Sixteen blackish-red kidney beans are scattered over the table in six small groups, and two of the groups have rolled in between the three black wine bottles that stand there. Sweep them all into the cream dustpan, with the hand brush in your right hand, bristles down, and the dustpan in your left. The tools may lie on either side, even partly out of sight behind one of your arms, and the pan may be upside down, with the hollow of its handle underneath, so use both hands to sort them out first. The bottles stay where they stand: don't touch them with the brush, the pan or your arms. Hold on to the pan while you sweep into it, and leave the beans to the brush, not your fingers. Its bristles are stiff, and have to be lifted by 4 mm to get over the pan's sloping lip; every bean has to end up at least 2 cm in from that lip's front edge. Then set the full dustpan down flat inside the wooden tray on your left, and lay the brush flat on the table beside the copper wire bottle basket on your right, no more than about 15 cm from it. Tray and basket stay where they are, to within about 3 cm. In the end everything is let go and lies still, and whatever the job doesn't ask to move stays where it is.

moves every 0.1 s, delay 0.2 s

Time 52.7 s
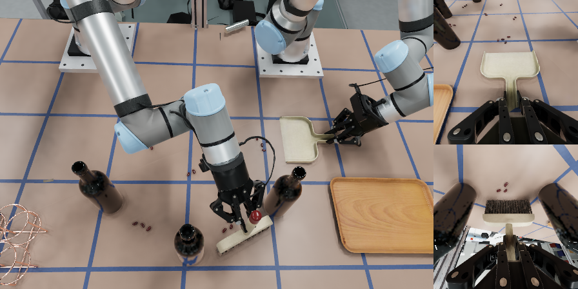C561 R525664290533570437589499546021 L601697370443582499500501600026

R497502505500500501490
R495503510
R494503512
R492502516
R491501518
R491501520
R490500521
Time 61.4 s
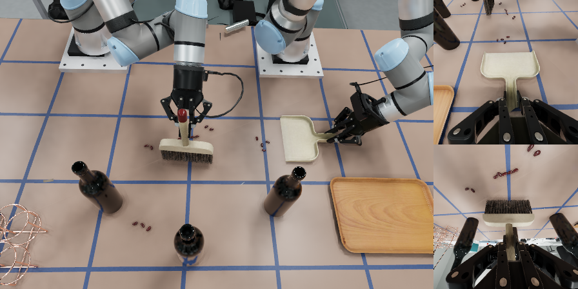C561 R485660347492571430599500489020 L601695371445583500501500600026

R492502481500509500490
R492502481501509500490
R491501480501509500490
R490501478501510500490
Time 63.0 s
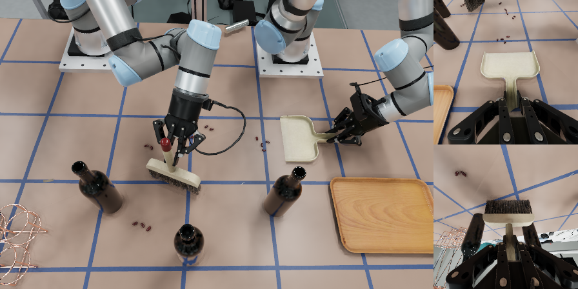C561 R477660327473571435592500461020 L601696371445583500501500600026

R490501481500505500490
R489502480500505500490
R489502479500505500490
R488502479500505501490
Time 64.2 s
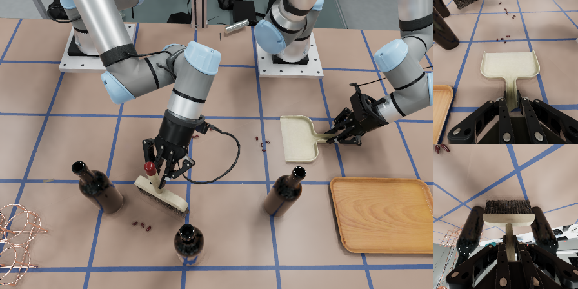C561 R470660313466571439587499451020 L601696371445583500501500600026

R487502478500502501490
R487502478
R489502481
R489503482
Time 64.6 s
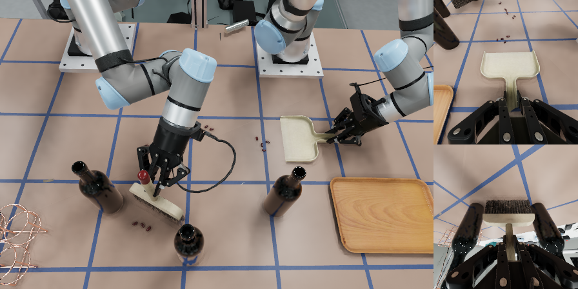C561 R467660308465571439587499450020 L601696371445583500501500600026

R489503482 L500500500
R488503481
R488502480
R487502479 L500501500
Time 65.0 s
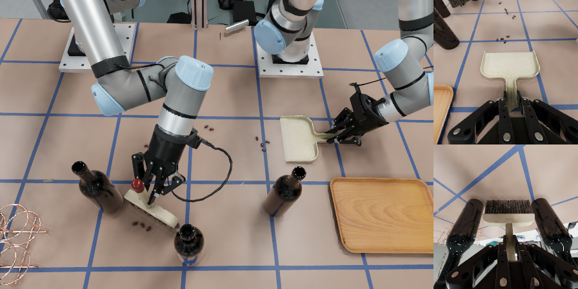C561 R465660303464571439586500449020 L601696371445583500501500600026

R487502479
R487502478
R489502482
R489503481
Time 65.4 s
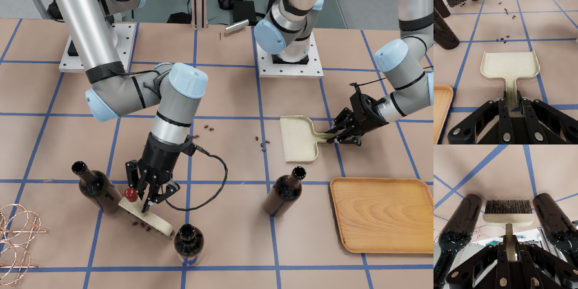C561 R462660298464571439586500449020 L601696371445583500501500600026

R489503482
R489503481
R489503481
R489503482
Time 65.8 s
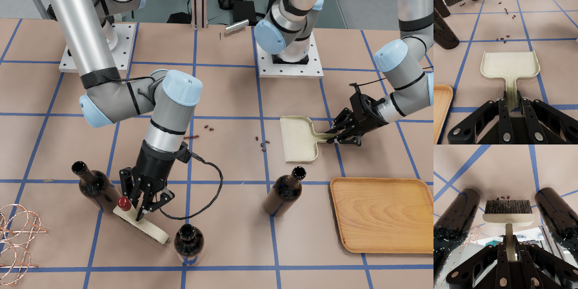C561 R459660294464571439586500449020 L601696371445583500501500600026

R490503484
R491503485
R493503488
R494504489
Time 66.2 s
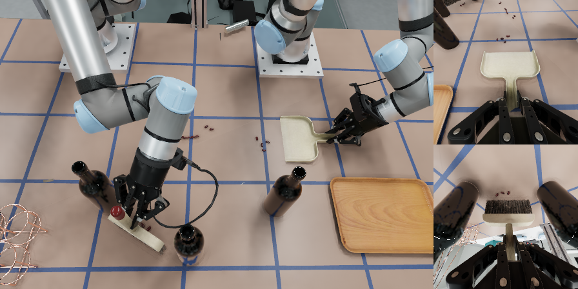C561 R457660290464571439586500449020 L601696371445583500501500600026

R494505490
R495506491
R495507492
R496507493 L500500500
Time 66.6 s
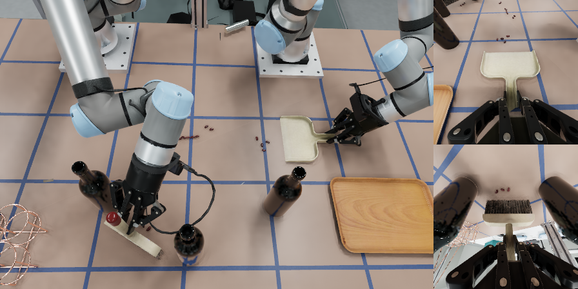C561 R455661287464571439586500449020 L601696371445583500501500600026

R496506493
R497506494
R497505494
R497505495
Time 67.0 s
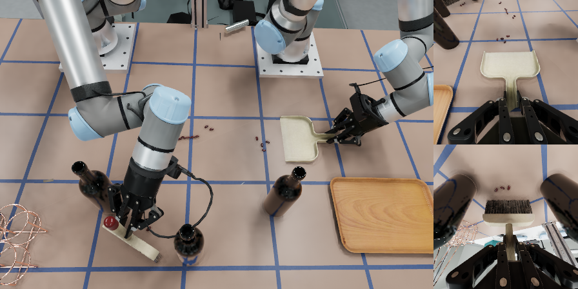C561 R454662285464571439586500449020 L601696371445583500501500600026

R498505495 L500501500
R499504497
R500504499
R501503501
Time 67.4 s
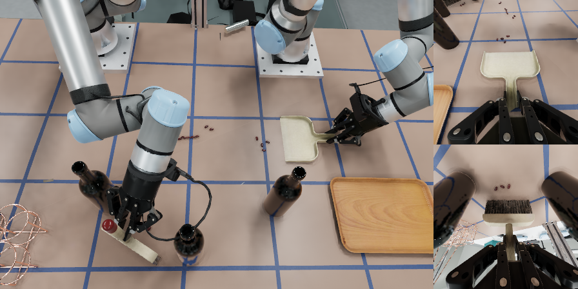C561 R454663284464571439586500449020 L601696371445583500501500600026

R502503502
R502503503
R502504504
R503503504
R503502504
R503502504
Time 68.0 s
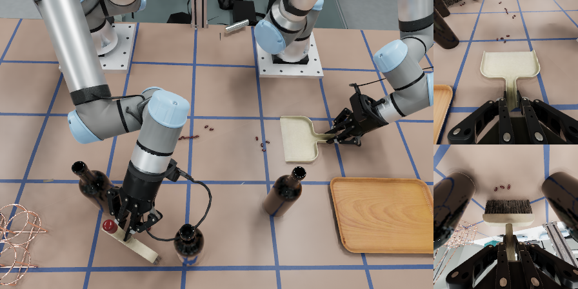C561 R454663285464571439586500449020 L601697371445583500501500600026

R503501504
R503501503
R502500502
hold
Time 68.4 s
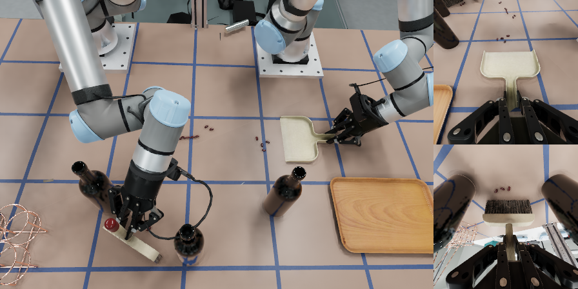C561 R454664286464571439586500449020 L601697371445583500501500600026

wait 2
R504501505
R507502510
R508502512
R510502515
R511501517
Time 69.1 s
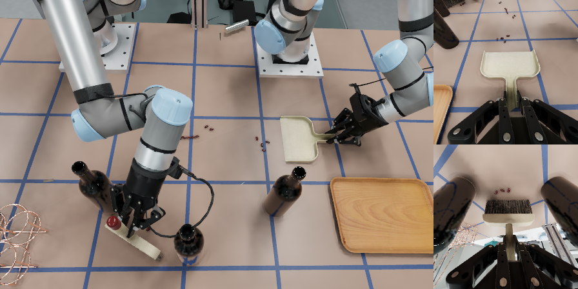C561 R456664287464571439586500449020 L601697371445583500501500600026

R512501518
R512501520
R512501520
R510501517
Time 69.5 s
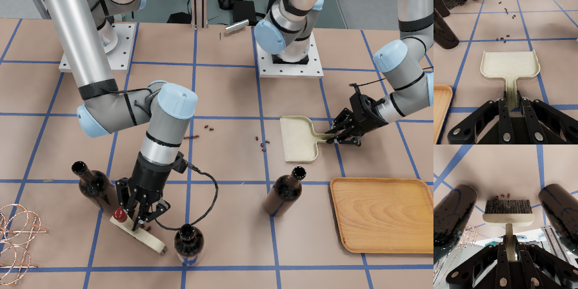C561 R458664292464571439586500449020 L601697371445583500501500600026

R511501517
R511500517
R512500519
R512500520
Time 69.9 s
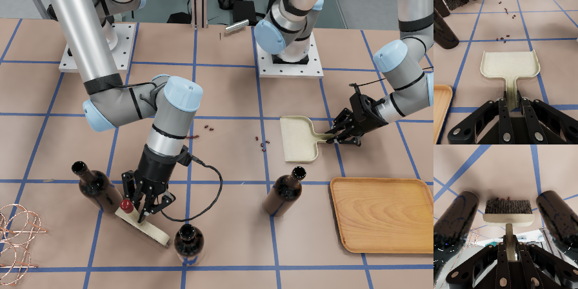C561 R461664296464571439586500449020 L601697371445583500501500600026

R513501521
R511501517
R511501517
R511500518
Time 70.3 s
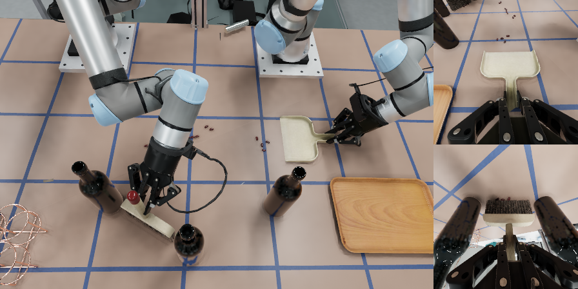C561 R463664301464571439586500449020 L601697371445583500501500600026

R511500519
R512500520
R513500521
R511500517
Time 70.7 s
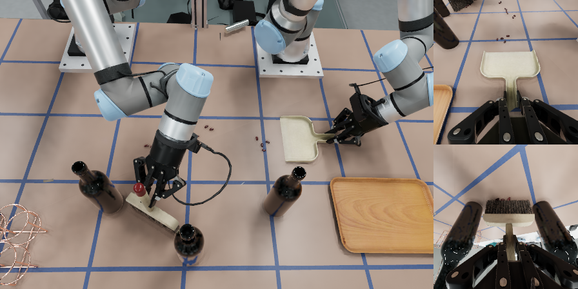C561 R466664306464571439586500449020 L601697371445583500501500600026

R511501517500498500490
R510501518500497500490
R511501519500495500490
R512500520500495500490
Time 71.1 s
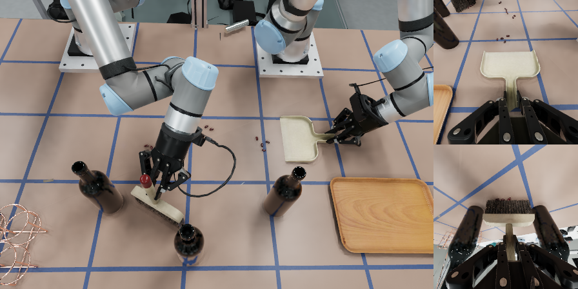C561 R468664310464571439587500450020 L601697371445583500501500600026

R512501521500494500490
R510501517500495500490
R510501518500495500490
R510500518500495500490
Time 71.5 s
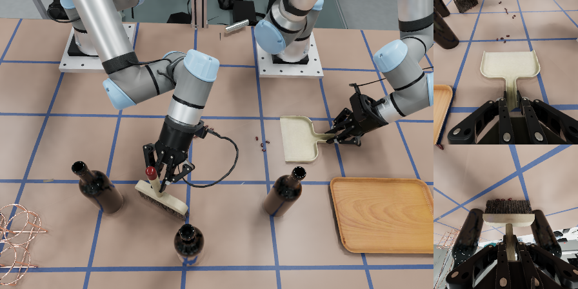C561 R471664315467571437589500454020 L601697371445583500501500600026

R511500520500495500490
R511500521500495500490
R511500521500494500490
R509501518500495500490
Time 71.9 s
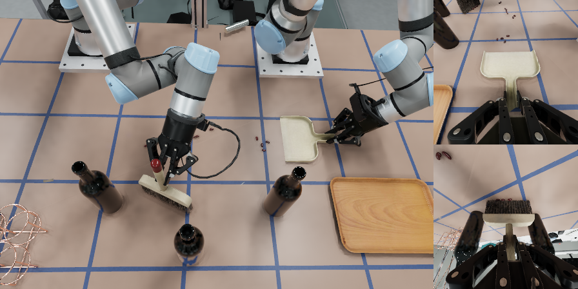C561 R473664320470570436591500458020 L601697371445583500501500600026

R509501518500496500490
R509500519500496500490
R509500520500496500490
R510500521501496500490
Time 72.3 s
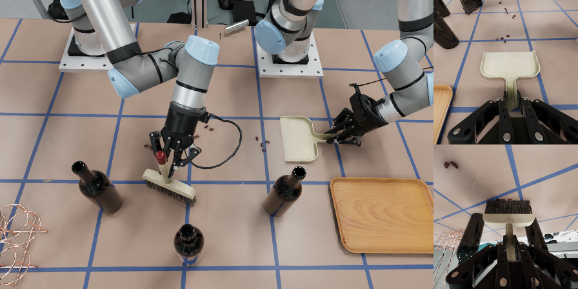C561 R475664324472570435592500461020 L601697371445583500501500600026

R510500522501496500490
R508500518501497500490
R508500519
R508501519
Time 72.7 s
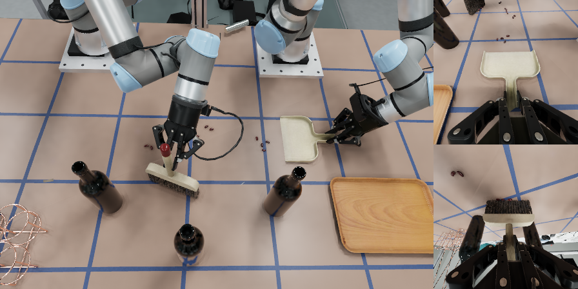C561 R477664329474571434593500463020 L601697371445583500501500600026

R509501521
R509501522
R509501523
R508501519
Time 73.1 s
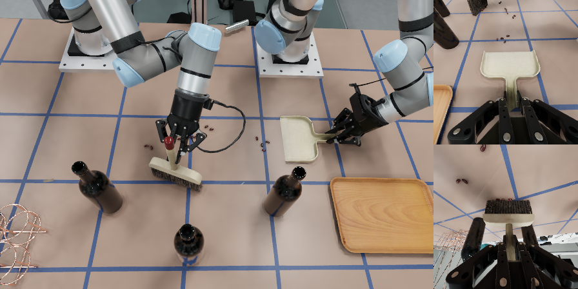C561 R479664334475571434593500464020 L601697371445583500501500600026

R508501519
R508501519
R508501520
R509501521
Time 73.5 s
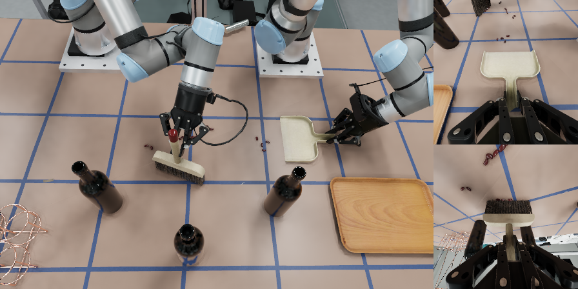C561 R481664339475571434593500464020 L601697371445583500501500600026

R509501522
R507501519
R507500519
R507500519
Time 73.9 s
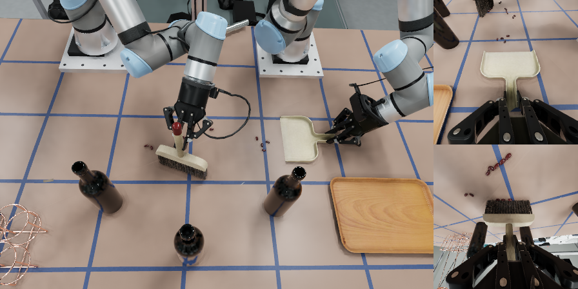C561 R483665344475571434593500464020 L601697371445583500501500600026

R508500521
R509501522
R509501523
R508501519
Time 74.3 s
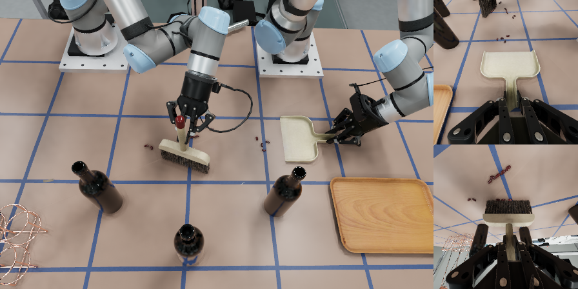C561 R484664348475571434593500464020 L601697371445583500501500600026

R507501519
R508500519
R508500520
R509500522
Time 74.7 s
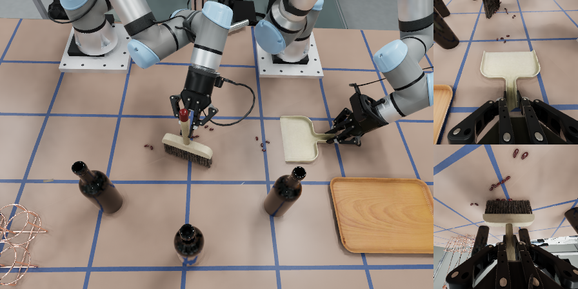C561 R486664353475571434593500464020 L601697371445583500501500600026

R509501522
R507501519
R507501518
R506501517
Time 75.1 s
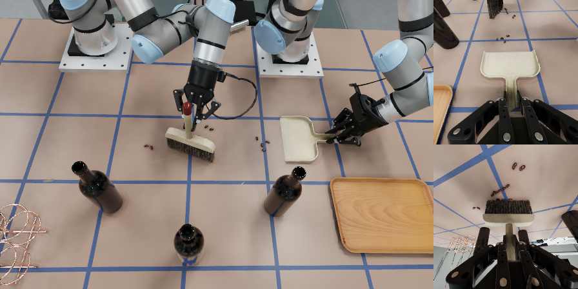C561 R488664358475571434593500464020 L601697371445583500501500600026

R506501516
R506501515
R506500514
R505500513
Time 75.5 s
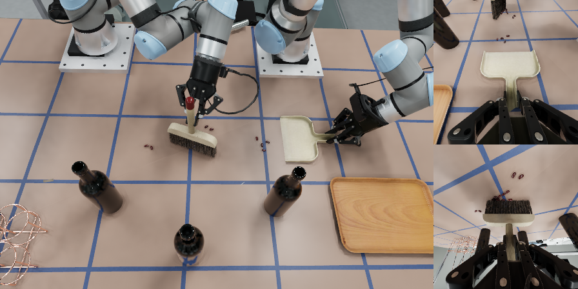C561 R490665362475571434593500464020 L601697371445583500501500600026

R505500512
R504501511
R504501510
R503501509
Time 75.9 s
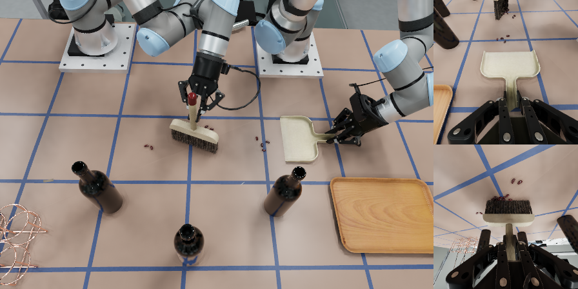C561 R491664366475571434593500464020 L601697371445583500501500600026

R502501507
R500493501
R498485496
R498486495
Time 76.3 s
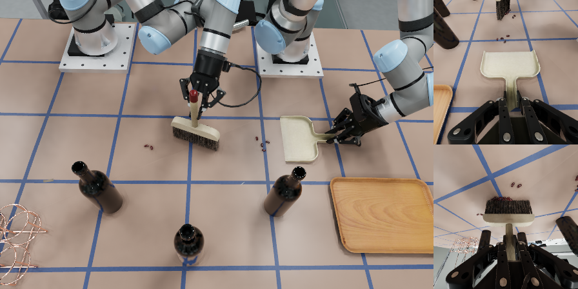C561 R491664368475571434593500464020 L601697371445583500501500600026

R498488495
R499493496
R499496498
R500498498
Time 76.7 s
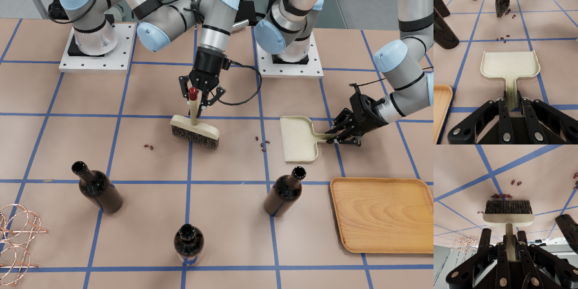C561 R491661367475571434593500464020 L601697371445583500501500600026

hold
hold
hold
R495501500500493500490
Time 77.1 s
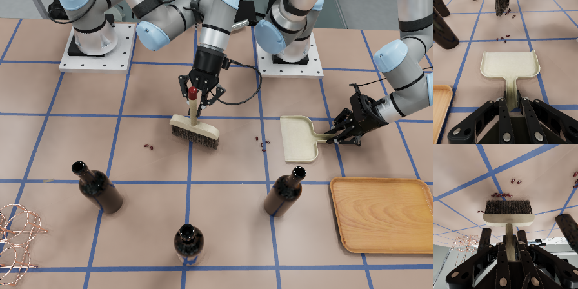C561 R491661366475571434593500464020 L601697371445583500501500600026

R489501501500487500490
R486501502500484500490
R482501503500480500490
R480500503499478500490
R482500503499480500490
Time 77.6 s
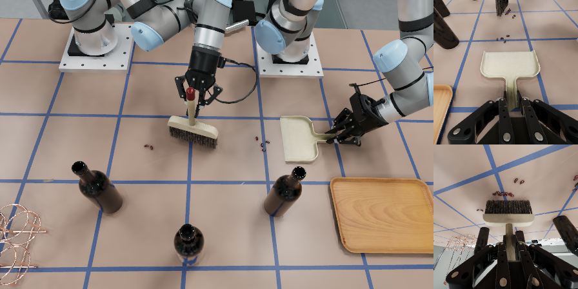C561 R489661366482571432597500474020 L601697371445583500501500600026

R481500503499478500490
R480500503499477500490
R481500503500479500490
R480500503500478500490
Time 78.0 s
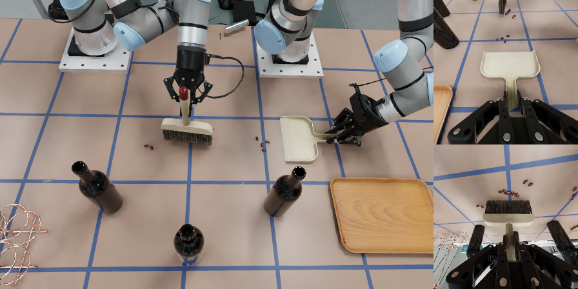C561 R484661366494571430600500492020 L601697371445583500501500600026

R480500504500477500490
R482500503499479500490
R481500504499478500490
R480500504499478500490
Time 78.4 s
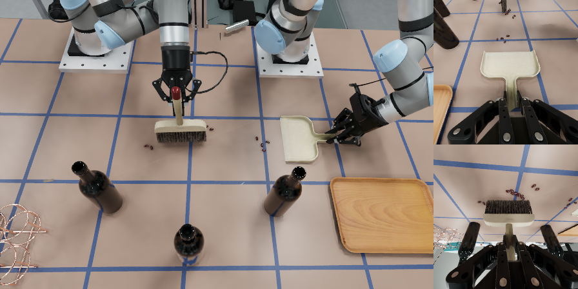C561 R479661367507571430599500510020 L601697371445583500501500600026

R482500504499480500490
R481500504500478500490
R480500504500477500490
R481500504500479500490
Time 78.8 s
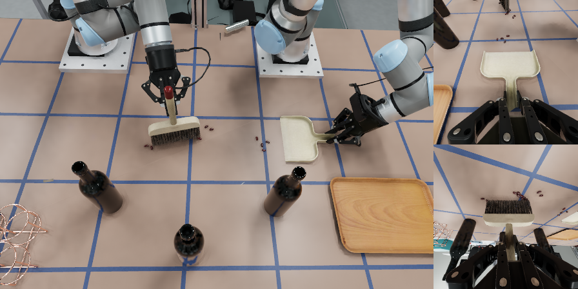C561 R475661367519571432596500528020 L601697371445583500501500600026

R481500504500478500490
R480500504499477500490
R482500504499479500490
R481501505500478500490
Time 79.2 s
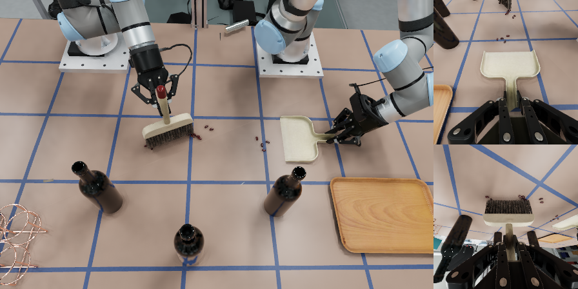C561 R470661367532571437589500545020 L601697371445583500501500600026

R480501505500478500490
R482501505500480500490
R481501505500479500490
R480500505500478499490
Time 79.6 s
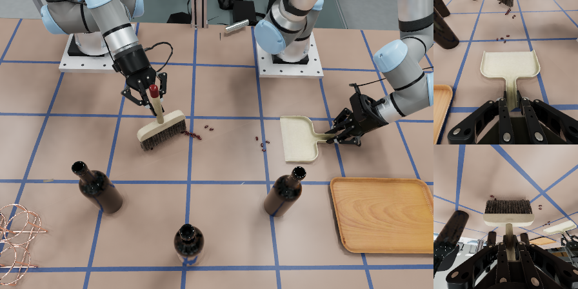C561 R465661368542571444579501561020 L601697371445583500501500600026

R482500504500479499490
R481500504500478499490
R480500504500477499490
R482500504500479500490
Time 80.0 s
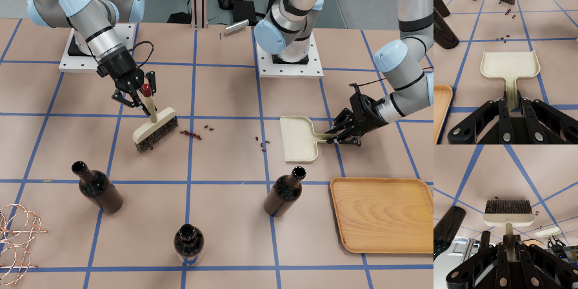C561 R460661368553571454566500575020 L601697371445583500501500600026

R481499504499478500490
R480499504499478500490
R482499504500480499490
R480500504500479499490
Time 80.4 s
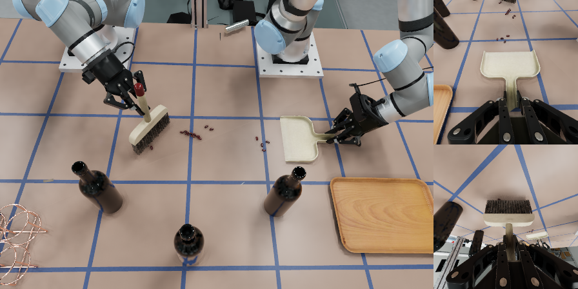C561 R456661369559571463553501585020 L601697371445583500501500600026

R480500504500478499490
R481500504500479499490
R481500504500479500490
R482499504500480500490
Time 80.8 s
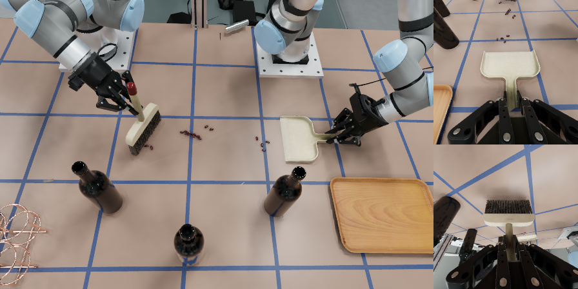C561 R451661369565571474537500593020 L601697371445583500501500600026

R483500504500480500490
R486500503500484500490
R487501503500485500490
R487501503500486499490
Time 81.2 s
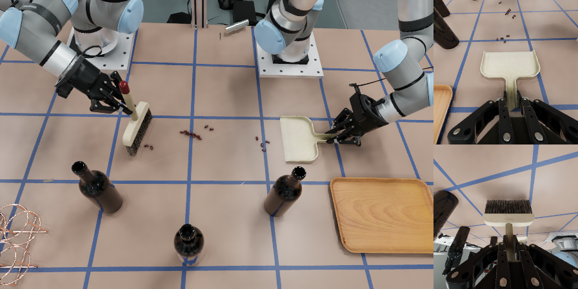C561 R447661370569571485521501598020 L601697371445583500501500600026

R488501503501486500490
R488501503501487500490
R489501503501488500490
R491502503500491500490
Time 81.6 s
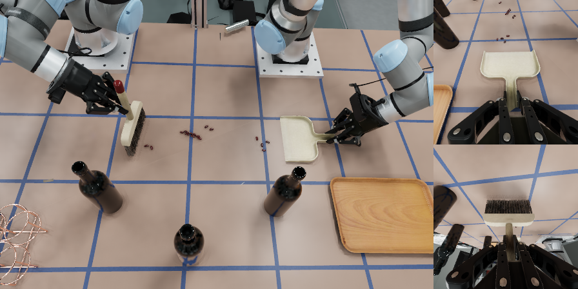C561 R443661370570571494508501600020 L601697371445583500501500600026

R494504502500494500490
R497506502500496500490
R499507501
R500508501
